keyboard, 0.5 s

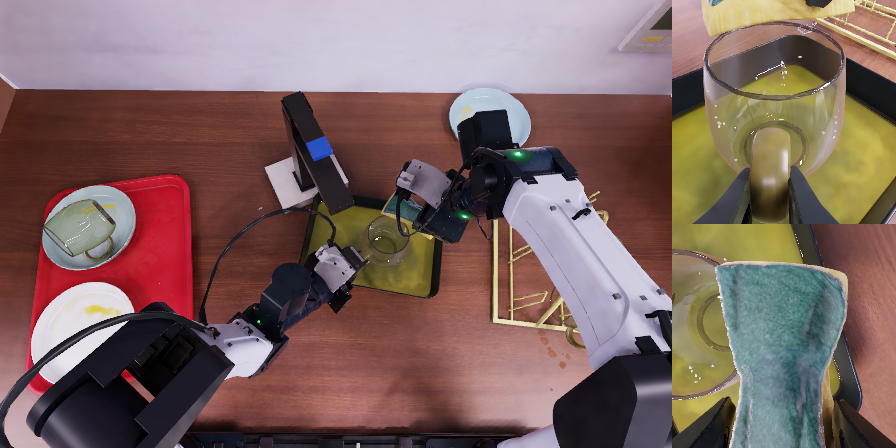R 156 585 241, -28 94 17, 49 -1 87, 45. L 42 641 175, 74 35 58, 62 -1 -78, 17. Camera 707, 0 93 36, 100 0 0

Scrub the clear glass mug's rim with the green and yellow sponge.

R> a44 f1 s50 x45 L> x17
